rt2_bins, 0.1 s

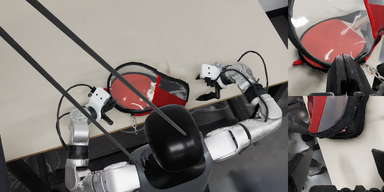R 271 -224 75, 27 65 -71, 92 -39 -1, 78. L 313 71 88, 38 -78 -49, -90 -44 2, 0. Camera -238 158 1187, 44 -15 -89, -33 -94 0

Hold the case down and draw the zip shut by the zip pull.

0 128 128 128 128 128 128 13 121 128 124 132 130 124 255
